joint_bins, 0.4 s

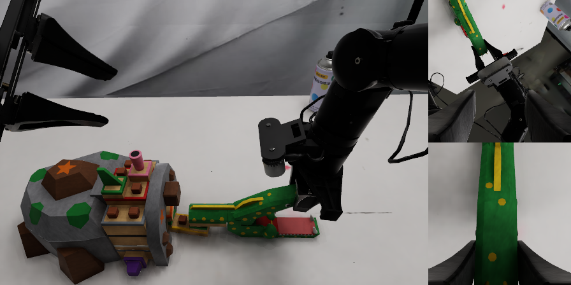R joints 24 100 -70 10 59 -68, 297 -129 106, 1 17 -99, 100 -4 0, 33. L joints -8 73 -65 -52 67 -63, 259 109 323, 28 -75 -60, 84 -12 54, 44. Camera 27 -15 471, 73 4 -68, 0 -100 -5

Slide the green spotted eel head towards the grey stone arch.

140 137 116 126 129 141 53 128 128 128 128 128 128 111
